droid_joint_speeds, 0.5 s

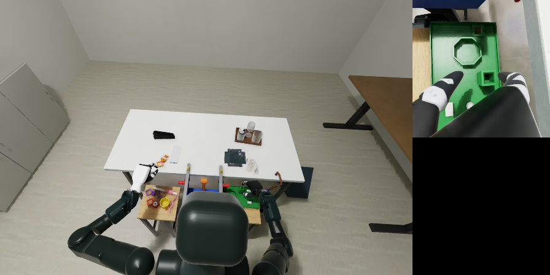R joints -24 -31 12 17 -46 -3 25, 491 -220 -41, 15 50 -85, 99 -5 14, 44, tips 10 64 189, 25 126 188, 7 87 132, -14 98 127, -34 112 121. L joints -21 66 -36 -19 10 20 33, 461 306 182, 65 -65 -39, 69 31 65, 4, tips 12 108 177, 2 125 192, 15 94 146, 37 102 140, 57 114 132. Camera -41 1 1134, 62 4 -78, 10 -99 2

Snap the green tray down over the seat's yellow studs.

[0.00, 0.00, 0.00, 0.00, 0.00, 0.00, 0.00, 0.57, 0.000, 0.000, 0.000, 0.000, 0.000, 0.000, 0.000, 0.000, 0.000, 0.000, 0.000, 0.000, 0.000, 0.000, 0.000, 0.44, 0.09, 0.30, -0.10, -0.14, 0.01, 0.29, 0.97, 0.000, 0.000, 0.000, 0.000, 0.000, 0.000, 0.000, 0.000, 0.000, 0.000, 0.000, 0.000, 0.000, 0.000, 0.000]
